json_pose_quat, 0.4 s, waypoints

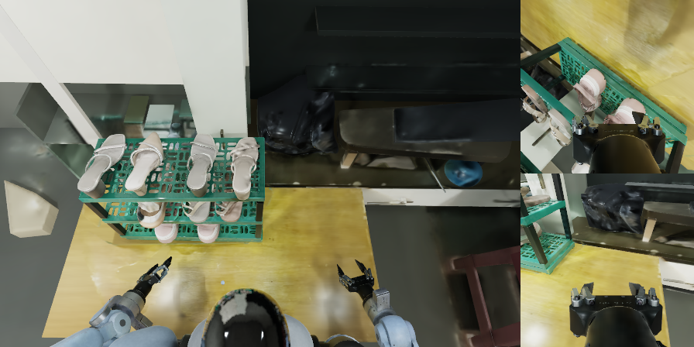R 299 -337 219, 79 21 -57, 26 -97 1, 69. L 298 330 217, 78 -21 -59, -23 78 -58, 73. Camera 22 -17 1361, 49 0 -87, 1 -100 1
{"right": {"position": [0.299, -0.337, 0.219], "rotation": [0.056, -0.880, -0.118, -0.458], "gripper": 0.069}, "left": {"position": [0.298, 0.330, 0.217], "rotation": [0.391, -0.237, 0.860, -0.228], "gripper": 0.073}}

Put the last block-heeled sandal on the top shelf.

{"right": {"position": [0.299, -0.338, 0.219], "rotation": [0.059, -0.877, -0.120, -0.462], "gripper": 0.070}, "left": {"position": [0.293, 0.329, 0.211], "rotation": [0.387, -0.239, 0.861, -0.228], "gripper": 0.074}}
